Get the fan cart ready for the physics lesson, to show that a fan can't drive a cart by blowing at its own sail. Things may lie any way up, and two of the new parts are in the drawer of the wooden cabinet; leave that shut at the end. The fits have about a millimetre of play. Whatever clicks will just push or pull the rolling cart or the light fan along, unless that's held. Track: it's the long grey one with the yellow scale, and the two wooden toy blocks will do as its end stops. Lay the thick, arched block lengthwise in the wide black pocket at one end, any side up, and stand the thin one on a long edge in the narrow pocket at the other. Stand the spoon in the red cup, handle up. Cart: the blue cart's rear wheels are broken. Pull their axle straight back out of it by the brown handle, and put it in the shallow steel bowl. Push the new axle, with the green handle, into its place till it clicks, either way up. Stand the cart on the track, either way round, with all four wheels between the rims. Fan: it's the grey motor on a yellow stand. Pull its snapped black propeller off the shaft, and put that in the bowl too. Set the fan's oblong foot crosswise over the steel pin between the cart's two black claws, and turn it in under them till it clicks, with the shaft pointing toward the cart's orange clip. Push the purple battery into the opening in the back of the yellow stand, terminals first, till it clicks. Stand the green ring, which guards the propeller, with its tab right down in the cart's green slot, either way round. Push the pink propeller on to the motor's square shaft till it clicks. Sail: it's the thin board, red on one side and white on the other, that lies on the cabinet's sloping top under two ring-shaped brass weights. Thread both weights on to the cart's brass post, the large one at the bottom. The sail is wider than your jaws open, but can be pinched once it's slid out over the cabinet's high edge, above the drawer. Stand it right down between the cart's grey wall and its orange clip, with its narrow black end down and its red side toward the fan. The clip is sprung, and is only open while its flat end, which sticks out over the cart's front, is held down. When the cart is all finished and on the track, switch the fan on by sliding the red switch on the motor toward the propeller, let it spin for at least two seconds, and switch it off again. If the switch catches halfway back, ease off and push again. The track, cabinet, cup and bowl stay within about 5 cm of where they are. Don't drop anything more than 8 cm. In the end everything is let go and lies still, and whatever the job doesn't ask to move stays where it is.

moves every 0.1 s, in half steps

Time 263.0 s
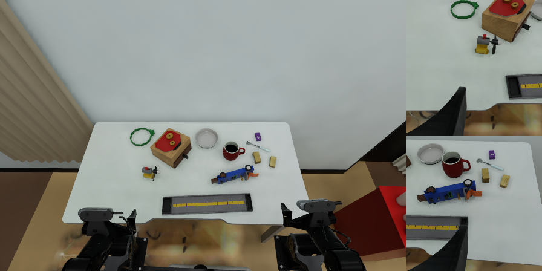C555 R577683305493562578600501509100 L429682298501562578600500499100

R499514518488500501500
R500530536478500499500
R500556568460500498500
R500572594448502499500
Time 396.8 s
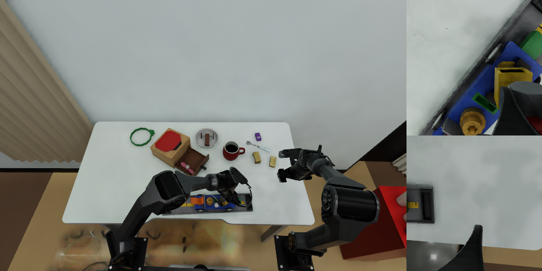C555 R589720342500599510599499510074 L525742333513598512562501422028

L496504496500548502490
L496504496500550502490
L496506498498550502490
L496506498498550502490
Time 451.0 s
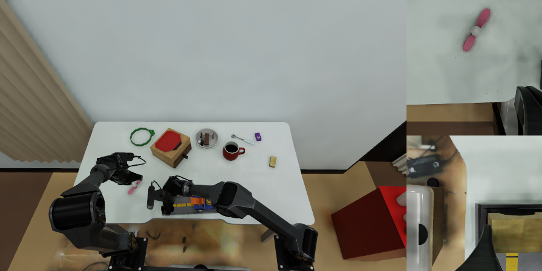C555 R453757327476597499495499600059 L420719339501599514600500496000

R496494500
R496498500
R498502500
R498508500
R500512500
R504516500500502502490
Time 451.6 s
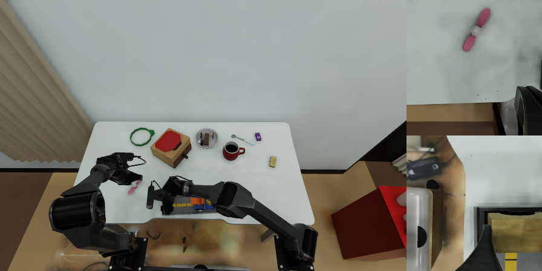C555 R453757328475597500495499600059 L420719339501599514600500496000

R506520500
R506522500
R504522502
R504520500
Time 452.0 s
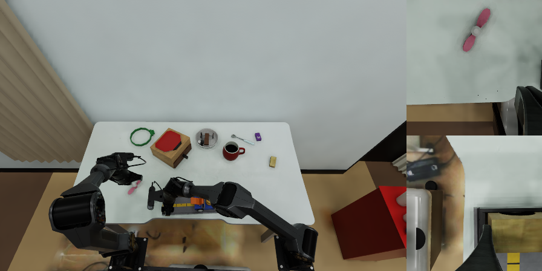C555 R453759328474597500495498600059 L420719339501599514600500496000

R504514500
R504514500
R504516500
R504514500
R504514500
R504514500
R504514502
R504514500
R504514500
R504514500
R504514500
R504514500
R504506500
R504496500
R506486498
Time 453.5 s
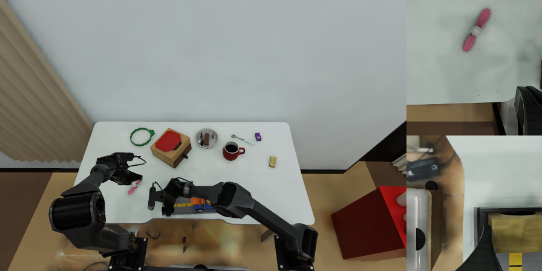C555 R453761328474597500496499600059 L420719339501599514600500496000

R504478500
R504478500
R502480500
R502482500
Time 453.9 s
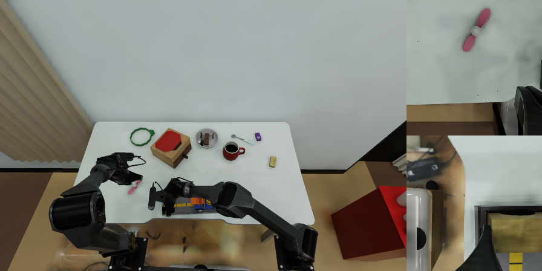C555 R454760328474597500496499600059 L420719339501599514600500496000

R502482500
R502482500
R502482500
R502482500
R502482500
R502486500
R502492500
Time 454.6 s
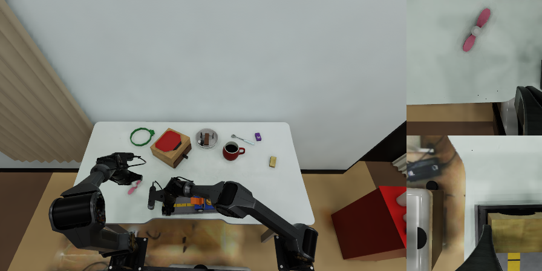C555 R454758328474597500496499600059 L420719339501599514600500496000

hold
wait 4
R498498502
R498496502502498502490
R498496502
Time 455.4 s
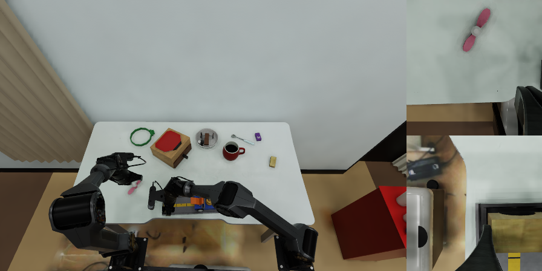C555 R454758327475597500496499600059 L420719339501599514600500496000

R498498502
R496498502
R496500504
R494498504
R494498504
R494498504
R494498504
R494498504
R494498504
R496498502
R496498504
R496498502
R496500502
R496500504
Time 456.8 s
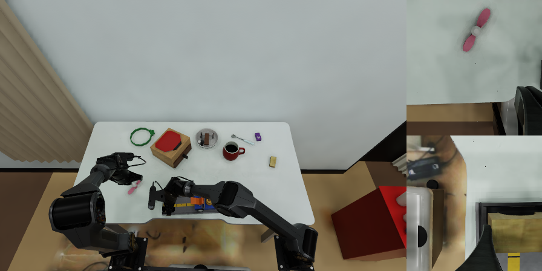C555 R454758327474597500495499600059 L420719339501599514600500496000

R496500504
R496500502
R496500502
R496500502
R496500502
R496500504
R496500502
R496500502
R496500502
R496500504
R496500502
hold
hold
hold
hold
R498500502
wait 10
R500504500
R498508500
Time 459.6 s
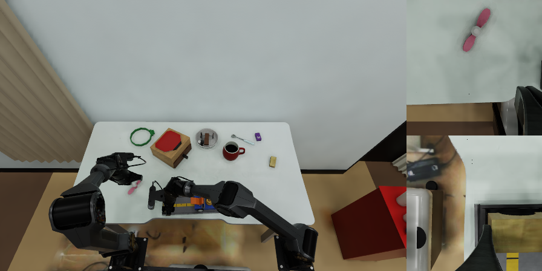C555 R454758328474596500495498600059 L420719339501599514600500496000

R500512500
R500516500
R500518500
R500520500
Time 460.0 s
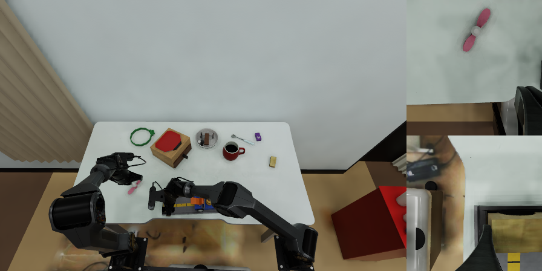C555 R453760328473596500495498600059 L420719339501599514600500496000

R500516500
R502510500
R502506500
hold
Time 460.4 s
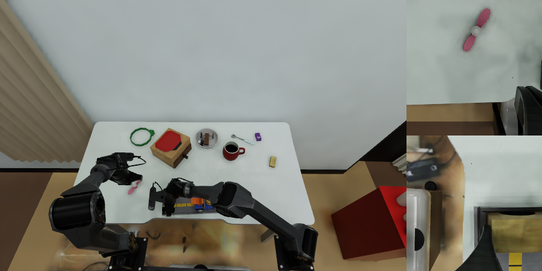C555 R453761328473596500495498600059 L420719339501599514600500496000

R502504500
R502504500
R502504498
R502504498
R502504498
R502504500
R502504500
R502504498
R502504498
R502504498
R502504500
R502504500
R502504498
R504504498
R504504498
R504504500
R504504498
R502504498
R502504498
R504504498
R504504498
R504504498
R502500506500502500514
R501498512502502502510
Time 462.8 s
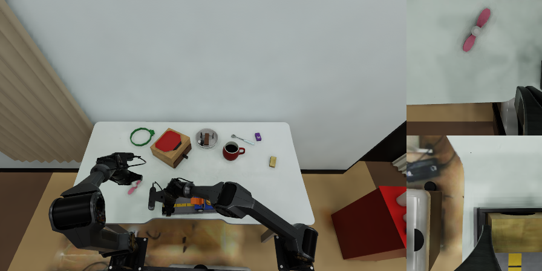C555 R453761328473596501495498600064 L420719339501599514600500496000

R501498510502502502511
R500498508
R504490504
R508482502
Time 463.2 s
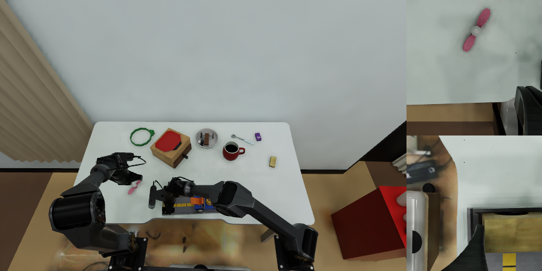C555 R453760329472596501496497600071 L420719339501599514600500496000

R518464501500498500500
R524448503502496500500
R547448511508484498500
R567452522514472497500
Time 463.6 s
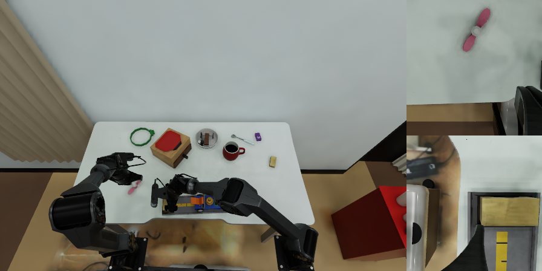C555 R458753330473596502490495599071 L420719339501599514600500496000

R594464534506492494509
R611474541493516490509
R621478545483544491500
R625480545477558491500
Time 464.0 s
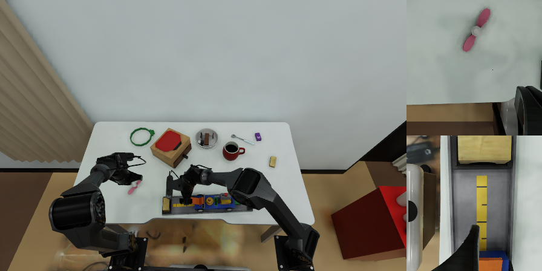C555 R476748338477597502499498600079 L420719339501599514600500496000

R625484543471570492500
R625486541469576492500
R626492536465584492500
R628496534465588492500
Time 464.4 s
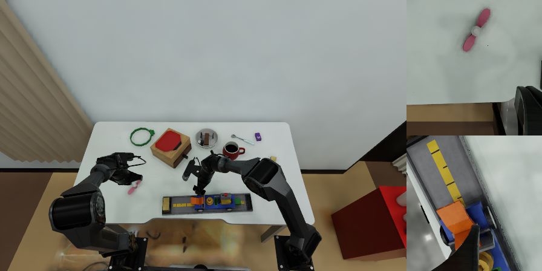C555 R497745346480598497541511591079 L420719339501599514600500496000

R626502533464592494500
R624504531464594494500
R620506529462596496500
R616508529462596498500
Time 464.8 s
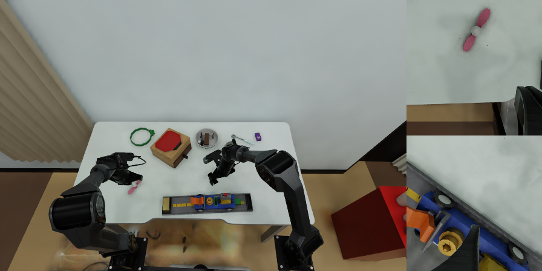C555 R515746353480598491577521560079 L420719339501599514600500496000

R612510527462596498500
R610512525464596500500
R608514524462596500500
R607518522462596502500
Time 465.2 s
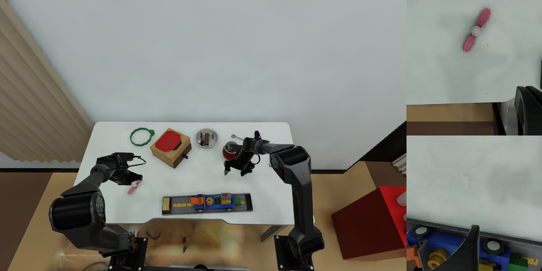C555 R533747361474596488596527506079 L420719339501599514600500496000

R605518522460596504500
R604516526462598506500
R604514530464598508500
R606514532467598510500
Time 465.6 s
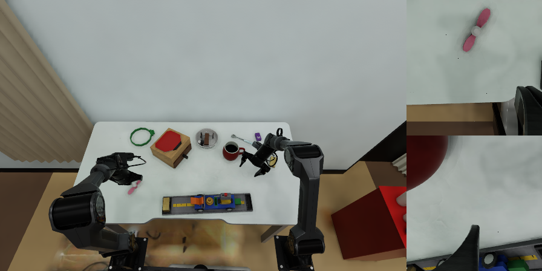C555 R552749366465593488583525450080 L420719339501599514600500496000

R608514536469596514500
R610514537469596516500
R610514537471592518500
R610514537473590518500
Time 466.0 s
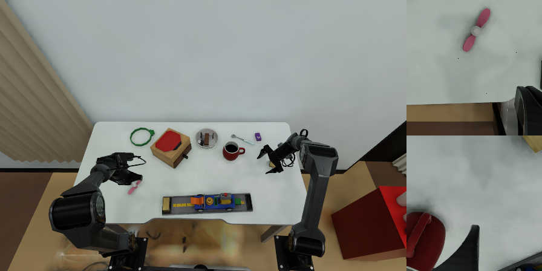C555 R572752374455589498542519411080 L420719339501599514600500496000

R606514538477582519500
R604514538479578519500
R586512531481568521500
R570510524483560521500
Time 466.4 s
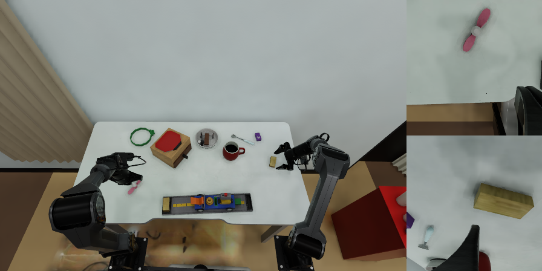C555 R593755383450586513492511401080 L420719339501599514600500496000

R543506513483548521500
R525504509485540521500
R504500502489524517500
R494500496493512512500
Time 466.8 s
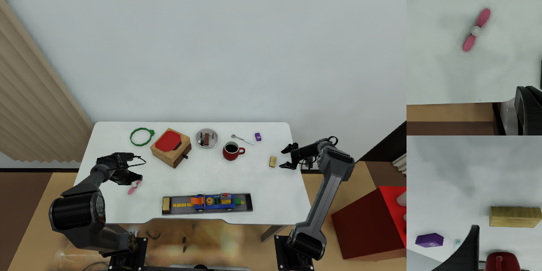C555 R599756385447583519472504404080 L420719339501599514600500496000

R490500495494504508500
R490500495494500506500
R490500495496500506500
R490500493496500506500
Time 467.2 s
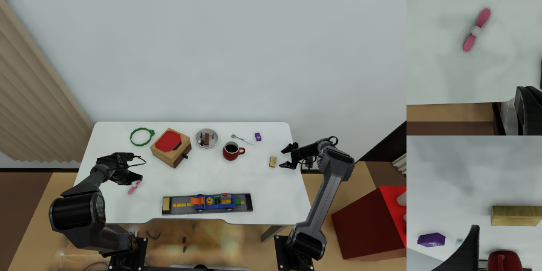C555 R599755385447582519471504404080 L420719339501599514600500496000

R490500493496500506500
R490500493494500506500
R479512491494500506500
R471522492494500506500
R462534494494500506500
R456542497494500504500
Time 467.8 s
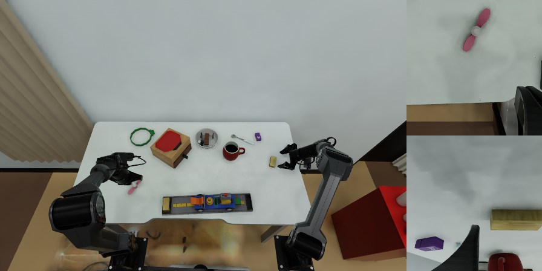C555 R597758385446582519470502405080 L420719339501599514600500496000

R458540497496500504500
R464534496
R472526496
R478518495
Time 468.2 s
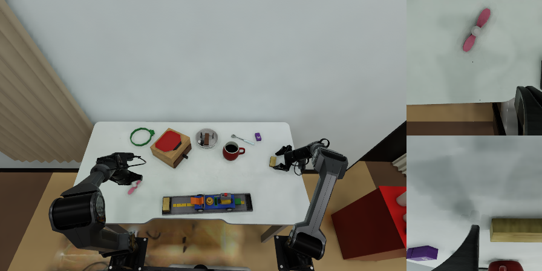C555 R593763386446582519470502405080 L420719339501599514600500496000

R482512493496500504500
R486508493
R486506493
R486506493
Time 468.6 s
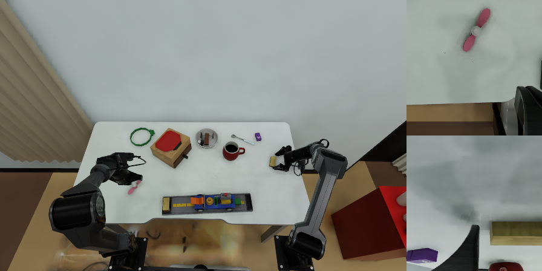C555 R593764386446582519470502405080 L420719339501599514600500496000

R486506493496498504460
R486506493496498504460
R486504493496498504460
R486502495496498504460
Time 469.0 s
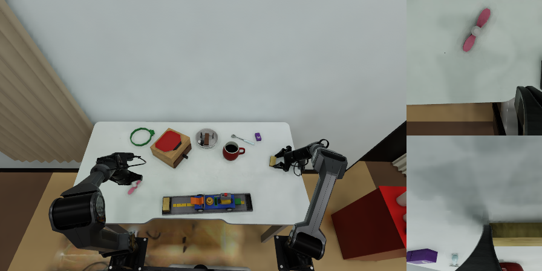C555 R593764386446582519470502405059 L420719339501599514600500496000

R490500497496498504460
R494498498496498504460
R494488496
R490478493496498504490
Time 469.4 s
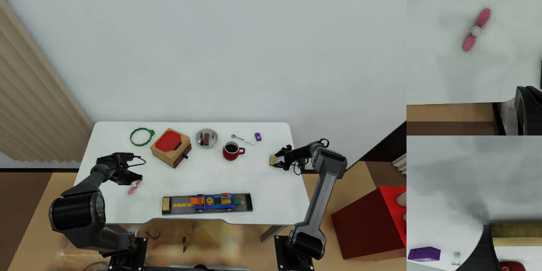C555 R593763387446582519470502405059 L420719339501599514600500496000

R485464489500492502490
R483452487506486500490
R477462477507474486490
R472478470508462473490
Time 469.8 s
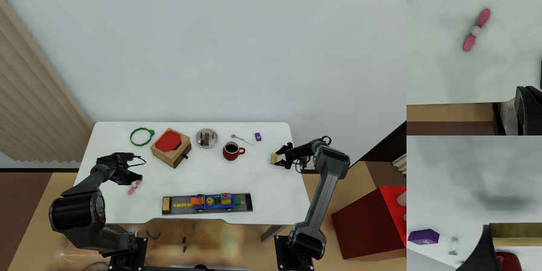C555 R592757386449584519476508403059 L420719339501599514600500496000

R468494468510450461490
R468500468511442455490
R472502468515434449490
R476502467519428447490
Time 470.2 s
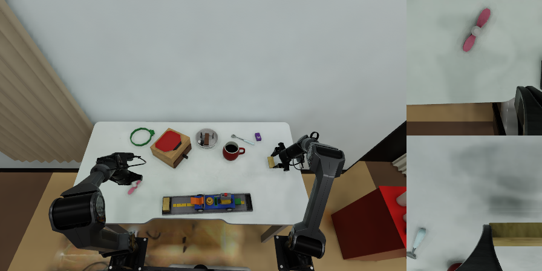C555 R588756381466593512511517402059 L420719339501599514600500496000

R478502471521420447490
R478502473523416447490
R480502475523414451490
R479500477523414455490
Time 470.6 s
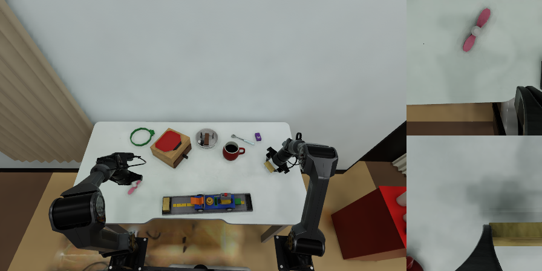C555 R585757377488598514559518421059 L420719339501599514600500496000

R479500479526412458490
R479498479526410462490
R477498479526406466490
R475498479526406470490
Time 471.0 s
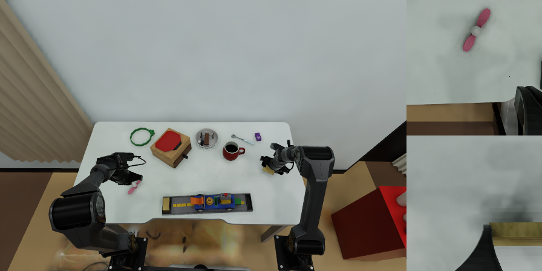C555 R582757373498597525592512462059 L420719339501599514600500496000

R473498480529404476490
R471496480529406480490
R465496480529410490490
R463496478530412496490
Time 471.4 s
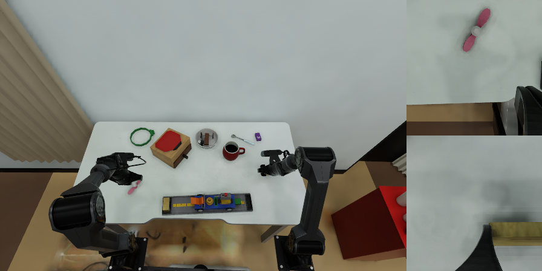C555 R578757370490592538599504515059 L420719339501599514600500496000

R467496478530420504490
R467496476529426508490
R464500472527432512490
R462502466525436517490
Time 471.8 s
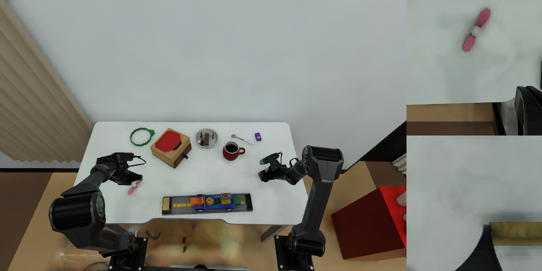C555 R574756368472585545587503549059 L420719339501599514600500496000

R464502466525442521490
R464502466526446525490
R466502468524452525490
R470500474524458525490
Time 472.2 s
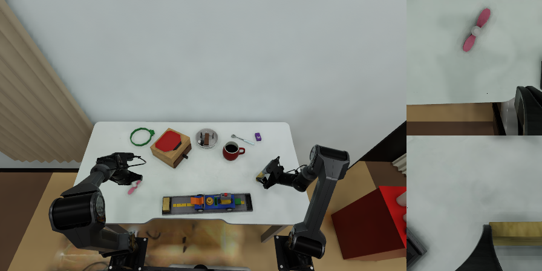C555 R569757364446571545566503575059 L420719339501599514600500496000

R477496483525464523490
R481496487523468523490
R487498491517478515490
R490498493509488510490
